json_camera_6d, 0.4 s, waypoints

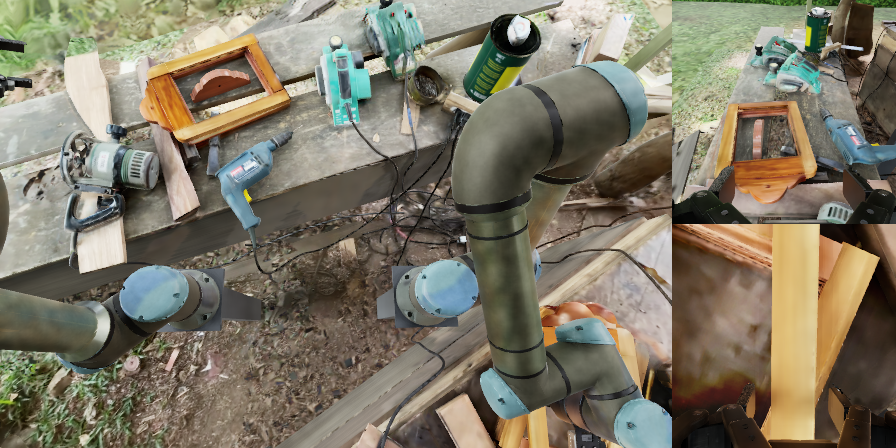R 452 375 844, 0 26 96, -100 -3 1, 63. L -616 -317 753, 72 -13 68, 39 89 -24, 88. Camera 1007, 1 -26 -96
{"right": {"position": [0.452, 0.375, 0.844], "rotation": [-0.036, 0.964, -0.265, -0.999, -0.034, 0.010], "gripper": 0.063}, "left": {"position": [-0.616, -0.317, 0.753], "rotation": [0.573, -0.436, -0.694, 0.386, 0.891, -0.241], "gripper": 0.088}}

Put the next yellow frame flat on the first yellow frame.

{"right": {"position": [0.452, 0.376, 0.848], "rotation": [-0.036, 0.964, -0.263, -0.999, -0.035, 0.009], "gripper": 0.059}, "left": {"position": [-0.616, -0.317, 0.753], "rotation": [0.573, -0.436, -0.694, 0.386, 0.891, -0.240], "gripper": 0.088}}
